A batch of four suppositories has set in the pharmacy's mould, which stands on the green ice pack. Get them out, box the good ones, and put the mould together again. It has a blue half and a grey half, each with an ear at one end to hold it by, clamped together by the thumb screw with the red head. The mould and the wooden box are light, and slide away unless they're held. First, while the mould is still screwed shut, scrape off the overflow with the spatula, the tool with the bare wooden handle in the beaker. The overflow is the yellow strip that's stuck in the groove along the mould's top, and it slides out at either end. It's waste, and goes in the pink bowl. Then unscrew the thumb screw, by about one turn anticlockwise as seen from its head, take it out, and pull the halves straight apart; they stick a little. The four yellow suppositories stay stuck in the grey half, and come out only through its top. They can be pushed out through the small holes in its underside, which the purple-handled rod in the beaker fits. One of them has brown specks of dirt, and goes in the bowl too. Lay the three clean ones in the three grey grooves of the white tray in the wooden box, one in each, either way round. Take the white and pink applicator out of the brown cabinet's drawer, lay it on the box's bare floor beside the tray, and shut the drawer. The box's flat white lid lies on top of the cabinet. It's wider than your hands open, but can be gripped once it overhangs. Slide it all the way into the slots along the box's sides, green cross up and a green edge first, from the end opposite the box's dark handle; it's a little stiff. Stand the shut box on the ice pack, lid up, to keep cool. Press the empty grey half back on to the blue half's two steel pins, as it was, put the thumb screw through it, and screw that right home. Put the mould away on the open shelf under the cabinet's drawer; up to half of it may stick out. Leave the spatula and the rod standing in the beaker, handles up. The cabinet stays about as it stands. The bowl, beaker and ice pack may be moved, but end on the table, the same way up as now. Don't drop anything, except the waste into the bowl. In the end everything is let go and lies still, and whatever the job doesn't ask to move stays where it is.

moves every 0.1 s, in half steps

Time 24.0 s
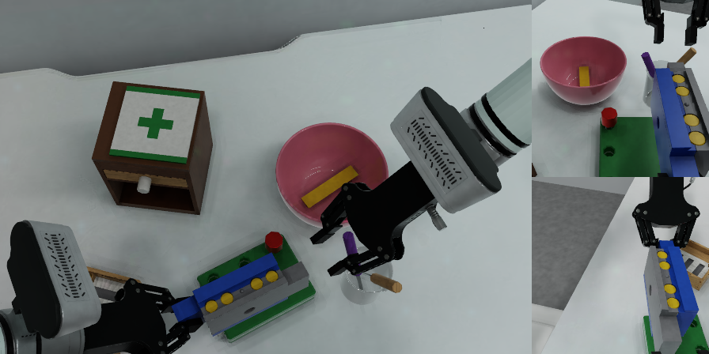C564 R520659305436571472458499591031e595594281 L485669294567569528542496409019e396583239

R509494497491508503500 L507490509511510508490
L497498506
L499498504
L499498504
L499498504
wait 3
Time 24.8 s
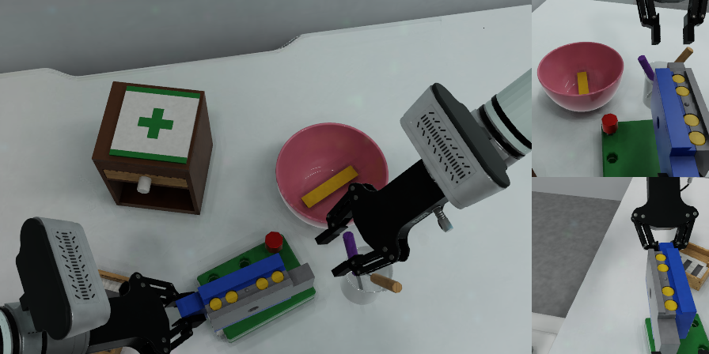C564 R521659305435570472460500592031e595594281 L485668294566569529540500408019e396581242

hold
R479522491
R459544480
R454550473
R461540478
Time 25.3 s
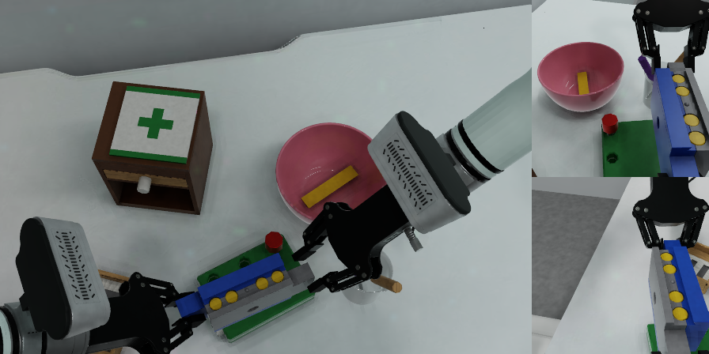C564 R514666302435570472460500592031e592598279 L485668294566569529540500408019e396581242

R480522487498500502469
R493510493498500502469
R500504498500500500482
R500502498500500500483
